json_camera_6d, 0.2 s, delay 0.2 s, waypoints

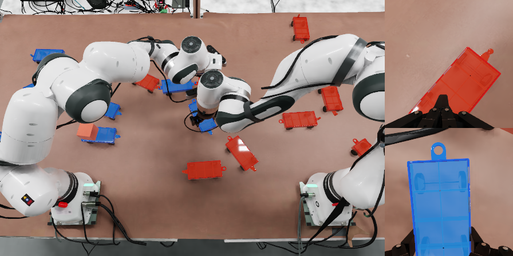R 56 -29 1044, -1 34 94, 92 -38 14, 72. L 79 -236 1131, 24 15 96, 62 73 -27, 0. Camera 1041, -1 -34 -94
{"right": {"position": [0.056, -0.029, 1.044], "rotation": [-0.401, -0.864, 0.305, 0.916, -0.376, 0.139], "gripper": 0.072}, "left": {"position": [0.079, -0.236, 1.131], "rotation": [0.743, -0.664, -0.082, 0.623, 0.732, -0.274], "gripper": 0.000}}

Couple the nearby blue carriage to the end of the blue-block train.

{"right": {"position": [0.099, -0.031, 1.006], "rotation": [-0.470, -0.826, 0.310, 0.883, -0.445, 0.152], "gripper": 0.033}, "left": {"position": [0.075, -0.234, 1.140], "rotation": [0.748, -0.659, -0.079, 0.621, 0.737, -0.267], "gripper": 0.000}}
